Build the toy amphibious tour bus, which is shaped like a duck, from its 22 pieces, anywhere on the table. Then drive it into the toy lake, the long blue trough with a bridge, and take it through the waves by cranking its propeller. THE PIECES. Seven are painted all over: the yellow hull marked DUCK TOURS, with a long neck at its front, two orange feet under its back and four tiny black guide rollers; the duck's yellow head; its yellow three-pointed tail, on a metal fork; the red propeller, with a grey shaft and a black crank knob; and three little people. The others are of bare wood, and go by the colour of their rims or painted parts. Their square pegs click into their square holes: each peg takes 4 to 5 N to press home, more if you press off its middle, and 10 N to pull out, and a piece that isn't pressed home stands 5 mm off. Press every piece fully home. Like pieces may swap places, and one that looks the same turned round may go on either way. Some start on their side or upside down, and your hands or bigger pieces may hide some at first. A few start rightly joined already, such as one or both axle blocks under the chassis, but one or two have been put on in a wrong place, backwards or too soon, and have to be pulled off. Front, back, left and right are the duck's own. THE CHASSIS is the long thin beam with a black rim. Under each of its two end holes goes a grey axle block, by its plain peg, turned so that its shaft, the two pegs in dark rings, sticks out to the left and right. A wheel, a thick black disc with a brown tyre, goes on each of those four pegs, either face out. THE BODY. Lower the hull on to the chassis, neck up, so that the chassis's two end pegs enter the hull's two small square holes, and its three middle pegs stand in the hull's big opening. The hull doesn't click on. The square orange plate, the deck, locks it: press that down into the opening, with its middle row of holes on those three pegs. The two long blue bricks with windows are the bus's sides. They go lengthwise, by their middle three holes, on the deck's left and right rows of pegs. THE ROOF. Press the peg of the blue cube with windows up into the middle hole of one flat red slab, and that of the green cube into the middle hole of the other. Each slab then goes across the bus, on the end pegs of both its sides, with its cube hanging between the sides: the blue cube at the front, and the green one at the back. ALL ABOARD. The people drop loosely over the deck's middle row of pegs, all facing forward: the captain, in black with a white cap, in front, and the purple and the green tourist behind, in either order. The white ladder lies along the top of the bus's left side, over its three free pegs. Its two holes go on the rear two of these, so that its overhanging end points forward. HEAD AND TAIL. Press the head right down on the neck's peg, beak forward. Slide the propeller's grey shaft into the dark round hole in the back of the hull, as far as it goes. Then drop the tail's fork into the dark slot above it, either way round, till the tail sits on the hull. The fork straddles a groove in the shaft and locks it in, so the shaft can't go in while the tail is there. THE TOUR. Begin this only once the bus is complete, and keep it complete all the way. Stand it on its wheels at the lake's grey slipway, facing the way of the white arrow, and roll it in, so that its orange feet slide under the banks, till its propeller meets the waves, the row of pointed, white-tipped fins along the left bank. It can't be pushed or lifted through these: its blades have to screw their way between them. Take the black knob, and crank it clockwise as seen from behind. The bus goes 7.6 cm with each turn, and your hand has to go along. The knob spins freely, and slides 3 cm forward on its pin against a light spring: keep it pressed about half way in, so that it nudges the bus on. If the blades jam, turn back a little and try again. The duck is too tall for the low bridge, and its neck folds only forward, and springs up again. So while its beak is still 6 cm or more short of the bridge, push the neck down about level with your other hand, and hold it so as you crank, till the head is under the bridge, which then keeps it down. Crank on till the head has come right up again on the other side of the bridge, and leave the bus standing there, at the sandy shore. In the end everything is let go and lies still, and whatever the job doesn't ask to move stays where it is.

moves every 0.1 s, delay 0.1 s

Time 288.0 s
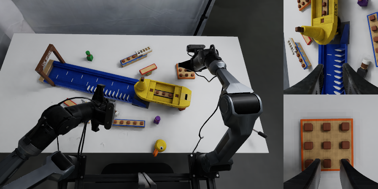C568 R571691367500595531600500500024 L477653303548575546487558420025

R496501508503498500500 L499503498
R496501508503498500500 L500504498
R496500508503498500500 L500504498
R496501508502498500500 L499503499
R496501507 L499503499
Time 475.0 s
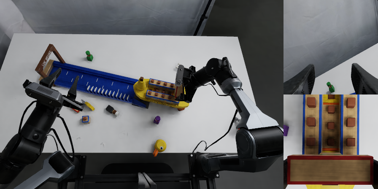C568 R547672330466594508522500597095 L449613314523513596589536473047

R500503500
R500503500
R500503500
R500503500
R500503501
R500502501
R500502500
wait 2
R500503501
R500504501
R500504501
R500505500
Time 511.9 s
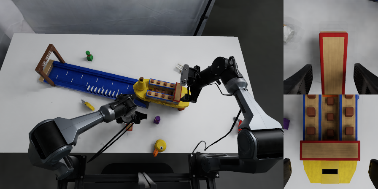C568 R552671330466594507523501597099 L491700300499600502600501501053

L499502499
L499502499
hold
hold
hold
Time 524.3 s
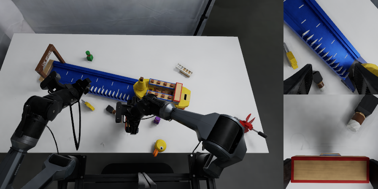C568 R489692301466594500501500600094 L447653321515578560575451545053

R503496500 L500495501
R503496500 L500496500
R502497500 L500497500
R501498500 L500498500
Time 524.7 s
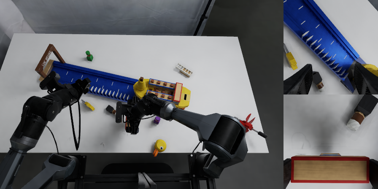C568 R490691301466594500501500600094 L447653322515577561575450545053

hold
R501499500
R501499501
R501498501
R501499501
R502499500
R502499500
R502499500
R502499500
R502499500
R502499500
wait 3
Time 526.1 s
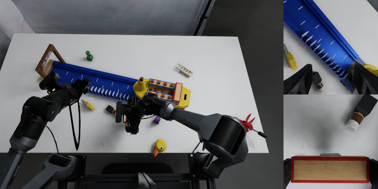C568 R490690301466594501501500600094 L447652321515577562574450545053

hold
R503490500502498502490
R505479500504496504490
R509462498507492507490
R513450498509489508490
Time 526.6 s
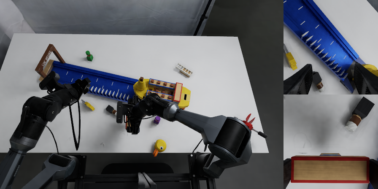C568 R491685300464593503499497600094 L447652321515577562574450545053

R520443497511489509490
R524440495511490509490
R531443495511493507490
R536446496511496506490
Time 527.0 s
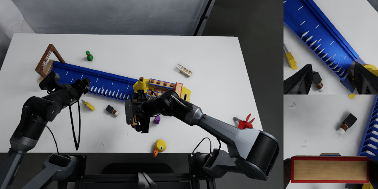C568 R497665300453588510489483598094 L447652321515577562574450545053

R543453501508502503490
R548459506507506500490
R546472514502512497490
R541479521499515496490
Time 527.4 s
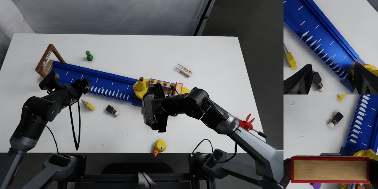C568 R511649300450585519492474596094 L447652322515577562574450544053

R528488518498513497490
R520498525495514496490
R515504533493516496490
R510506530493513496490
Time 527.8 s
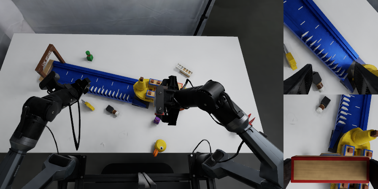C568 R521645307457587524506477597094 L447652322515577562574450544053

R504514531492510496490
R499520534492509497490
R497523537491509497490
R494526537491507498490
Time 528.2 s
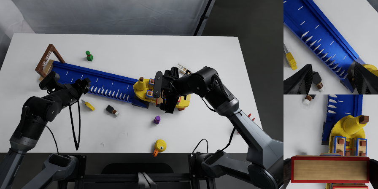C568 R522649317465591521517484597094 L447652322515577562574450544053

R491528536492505499490
R490529534492503500490
R491521524494502501490
R490519521496501502490
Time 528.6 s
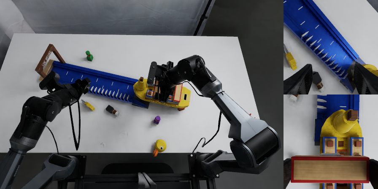C568 R521658327469594514522493597094 L447652322515577562574450544053

R490518519497500502490
R490518520497499502490
R491516519
R492513517499500502490
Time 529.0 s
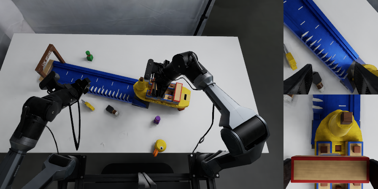C568 R519664332469595509523498597094 L447652322515577562574450544053

R493509513
R494508511
R494508511500500503490
R494508512
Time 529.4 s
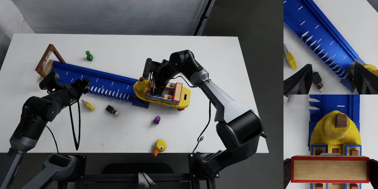C568 R518667334469595508523499597094 L447652322515577562574450544053

R494508512500500502490
R494508511500499502490
R494507510
R495505508
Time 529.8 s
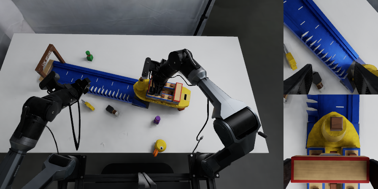C568 R517669336469595507522500598094 L447652322515577562574450544053

R496503507
R496502507
R496502507
R496502507
R496502506
R496502506
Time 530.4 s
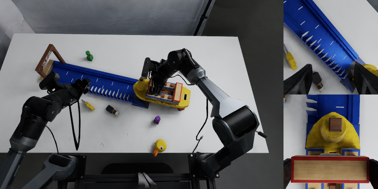C568 R516670337469595506522501598094 L447652322515577562574450544053

R497502505
R498501504
R498501504
R498501504
R498501504
R498501504
R498501503
R498501503
R498501503
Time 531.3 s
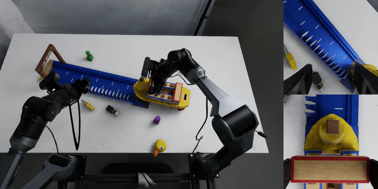C568 R516670337468594507522500598094 L447652322515577562574450544053

R499501503
R499501503
R499501502
R499501502
R499501502
R499501502
R499501502
R499501501
hold
R498498501
R498495500
R498497500
R498500498
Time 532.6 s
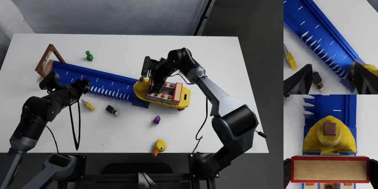C568 R516670338467594508522499598094 L447652322515577562574450544053

R499503497
R499505497
R499505498
R499504498
R499504498
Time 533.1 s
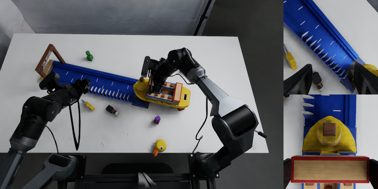C568 R516670338467594508522500598094 L447652322515577562574450544053

R499504498
R499504498
R499503498
R499503498
R499502498
R499502499
R499502499
R499502499
R499502499
R499502499
R500502499
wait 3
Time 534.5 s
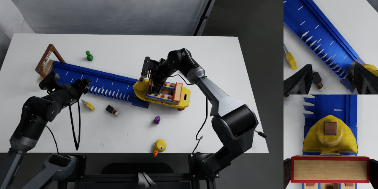C568 R516671338467594507522500598094 L447652322515577562574450544053

hold
R499500500
R499501499
R499502499
R499503500
R499503500
R499504500
R499504499
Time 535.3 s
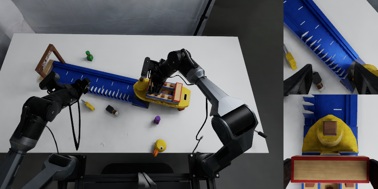C568 R516672338467594507522500597094 L447652322515577562574450544053

R499504499
R499506500
R499509500
R499508500
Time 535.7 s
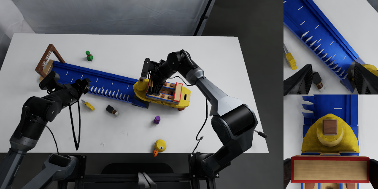C568 R516673338467594507523500597094 L447652322515577562574450544053

R500507500
R500506500
R499506500
R500505500
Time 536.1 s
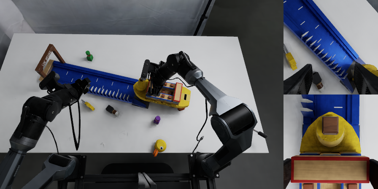C568 R516676338467594507523501597094 L447652322515577562574450544053

R500504500
R500504500
R500504500
R500504500
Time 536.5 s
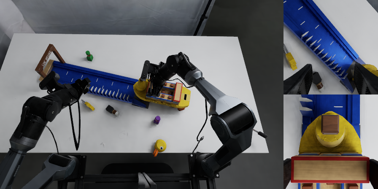C568 R516677338467594507523500597094 L447652322515577562574450544053

R500505500
R500505500
R500503500
hold
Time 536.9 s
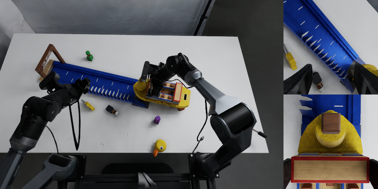C568 R516678338467594507522500597094 L447652322515577562574450544053

R500501499
R499501498
R499501499
R498501500
R499501501
R501501503
R502501502
R502501500
R500501498
R498501497
R499501498
R500501501
R502505499499500498490
R503508498498500497490
R504512497498499497490
R505515496497499496490
R506518495496499495490
R506519495496499495490
R507521493495499495490
R508524492494498494490
R510527491493498493490
R511530489492498492490
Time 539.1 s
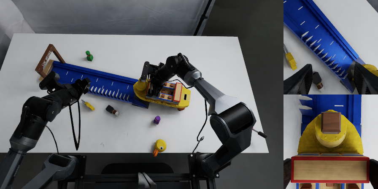C568 R516679338467594507522500598094 L447652322515577562574450544053

R512531488492498491490
R514532487491497491490
R515535485490497490490
R517538484489497489490
R517540483489497489490
R519543482488497488490
R520545481487496487490
R521545480487496487490
